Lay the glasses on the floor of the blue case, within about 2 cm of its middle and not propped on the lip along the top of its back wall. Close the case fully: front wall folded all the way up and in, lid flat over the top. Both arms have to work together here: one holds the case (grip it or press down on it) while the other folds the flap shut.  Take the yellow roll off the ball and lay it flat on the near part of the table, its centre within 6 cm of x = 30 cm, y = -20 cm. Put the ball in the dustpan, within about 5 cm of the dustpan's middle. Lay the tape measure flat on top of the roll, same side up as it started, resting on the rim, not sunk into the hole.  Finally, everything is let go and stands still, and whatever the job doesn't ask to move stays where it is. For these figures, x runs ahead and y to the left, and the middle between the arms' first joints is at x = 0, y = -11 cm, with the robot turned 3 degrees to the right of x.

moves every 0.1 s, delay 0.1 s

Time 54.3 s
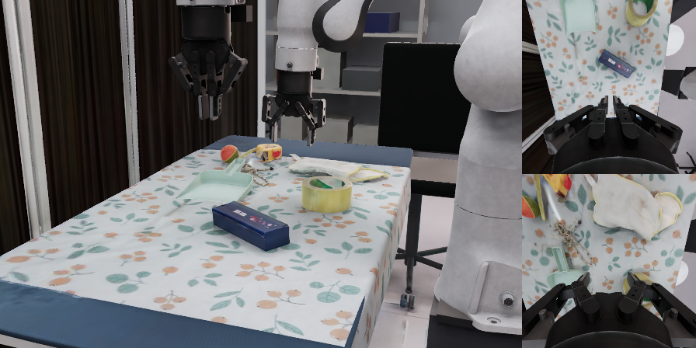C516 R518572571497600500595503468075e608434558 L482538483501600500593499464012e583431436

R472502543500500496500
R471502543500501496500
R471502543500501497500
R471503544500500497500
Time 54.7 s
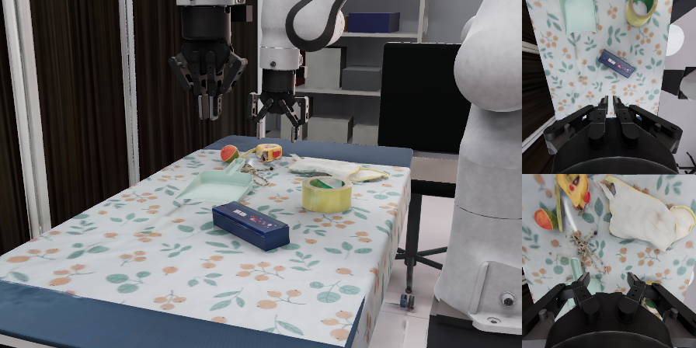C516 R510572582497600500595503468075e600437557 L482538483501600500593499464012e583431436

R471503543500500497500
R471503543500500497500
R470502543500500497500
R470502542499500497500
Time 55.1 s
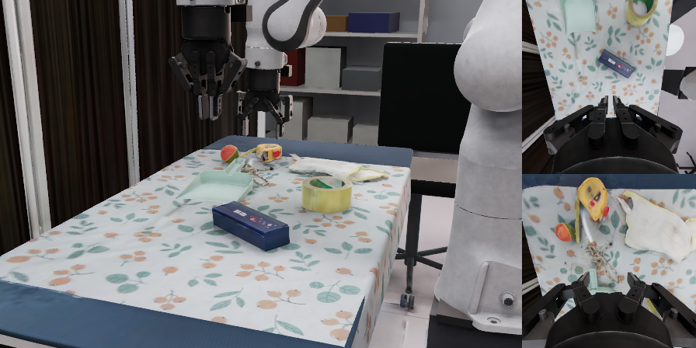C516 R501573593497600501595503468075e591441557 L482538483501600500593499464012e583431436

R470502542499501497500
R469503541499501497500
R469504541499501497500
R477503530498500497500e477519516
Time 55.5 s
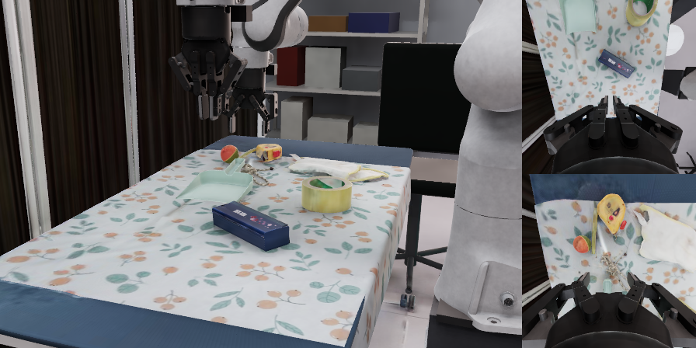C516 R493573604498600501595503468075e583446559 L482538483501600500593499464012e583431436

R479504528498500497500e479518517
R481504526498500498500
R482502527
R487500521
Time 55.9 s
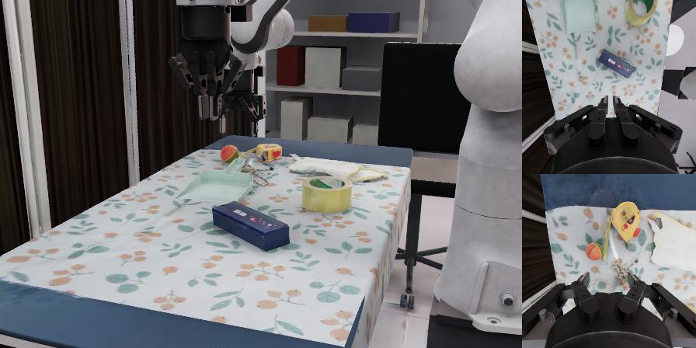C516 R487575611498600501595502468075e577451562 L482538483501600500593499464012e583431436

R489500519
R490499516
R491499516
R492499515
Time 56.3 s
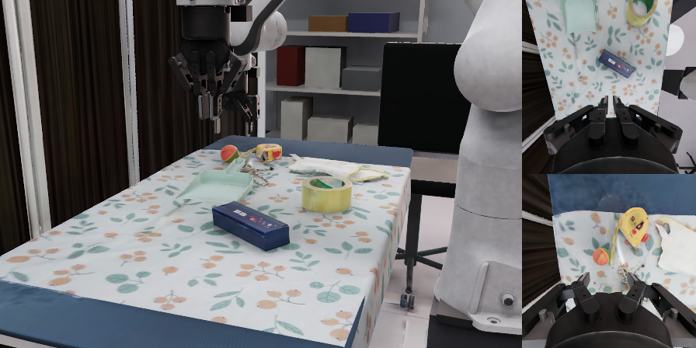C516 R483576615498600502595502469075e573454564 L482538483501600500593499464012e583431436

R493498515
R493498515
R493498514
R494498514
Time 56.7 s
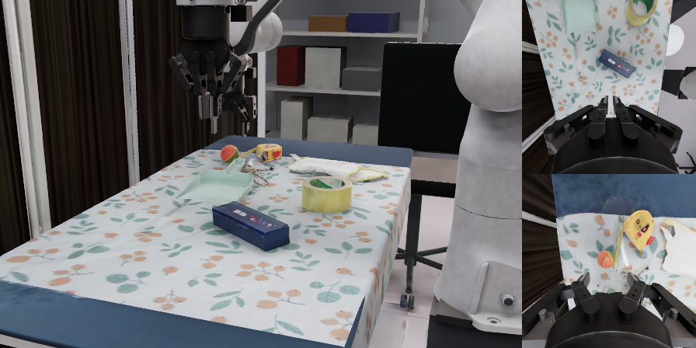C516 R481577618498600502595502469075e572456565 L482538483501600500593499464012e583431436

R496497511
R498497509
R500496507
R500495506
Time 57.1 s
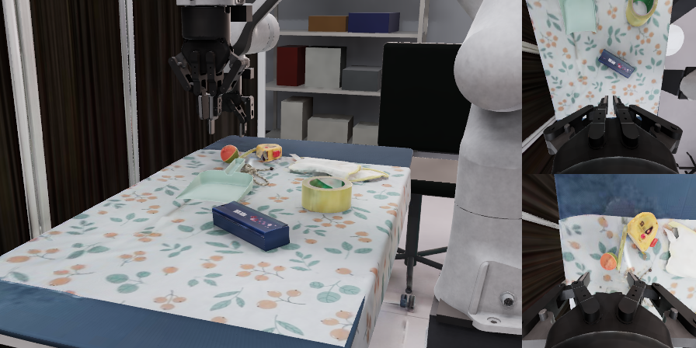C516 R480578619499600502595502469075e570458566 L482538483501600500593499464012e583431436

R501495506
R501495507
R501495507
R500497505
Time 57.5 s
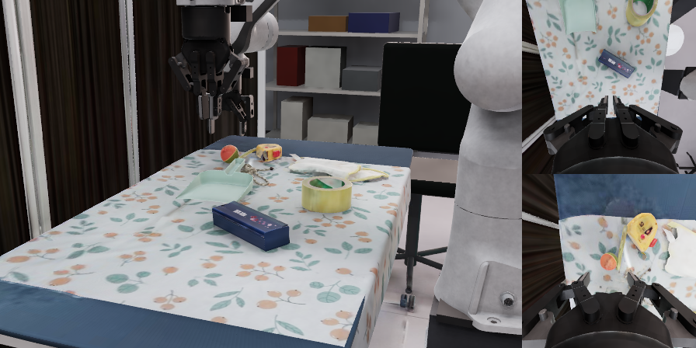C516 R480577620499600501595501468075e570458566 L482538483501600500593499464012e583431436

R500499502
hold
R500501498
R500501498
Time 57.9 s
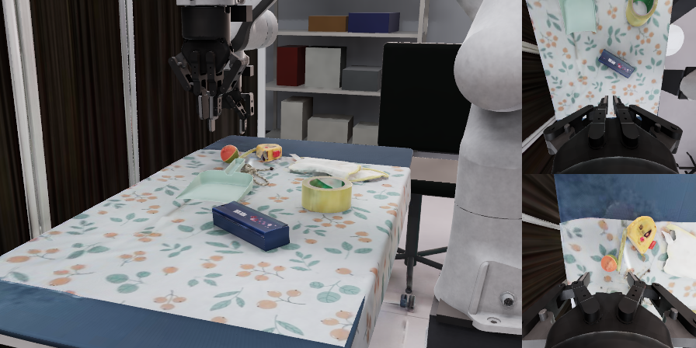C516 R480576621500600500595500468075e570458567 L482538483501600500593499464012e583431436

hold
hold
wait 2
R501501501501493500500
R501503502501485500500
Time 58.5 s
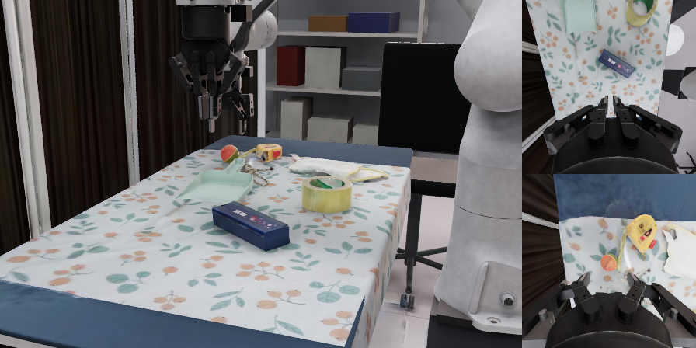C516 R480577621500600499595500469075e570458567 L482538483501600500593499464012e583431436

R501505503501479500500
R501507503501475500500
R502508505501474500500
R501508506501473500500
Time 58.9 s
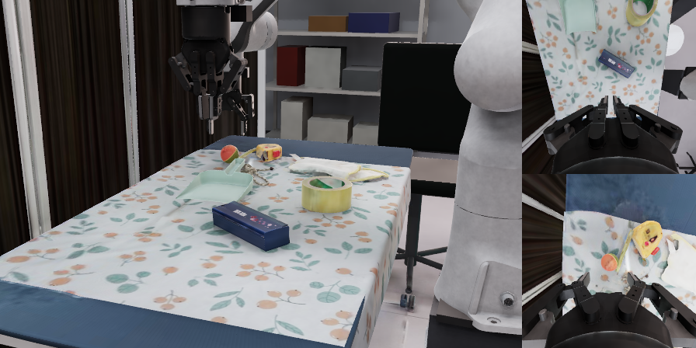C516 R480578620500600499599500487075e570458568 L482538483501600500593499464012e583431436

R501508507502473500500
R500508507502473501500
R499508506502472501500
R498508506502472501500
